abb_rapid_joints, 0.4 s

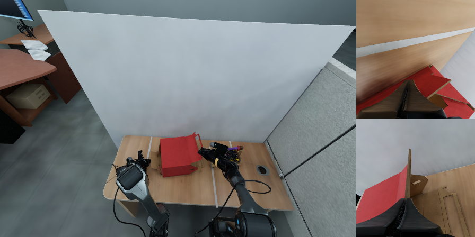R joints -2 75 -37 -91 -29 113, 348 -52 187, 75 48 -46, 18 -81 -56, 2. L joints 48 108 -45 -71 57 6, 320 271 45, 66 -45 -60, 75 34 57, 0. Camera -120 79 924, 69 3 -72, 8 -100 3
T_ROB_R: MoveAbsJ [-2.1,74.8,-36.9,-90.9,-29.0,112.8], vmax, fine, tool0;
T_ROB_R: g_MoveTo 2.4;
T_ROB_L: MoveAbsJ [48.3,107.7,-45.2,-70.9,57.4,5.6], vmax, fine, tool0;
T_ROB_L: g_MoveTo 0.0;

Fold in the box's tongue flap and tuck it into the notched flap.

T_ROB_R: MoveAbsJ [-1.6,74.6,-36.7,-90.8,-28.9,113.1], vmax, fine, tool0;
T_ROB_R: g_MoveTo 0.0;
T_ROB_L: MoveAbsJ [45.2,104.8,-42.3,-73.6,60.0,8.9], vmax, fine, tool0;
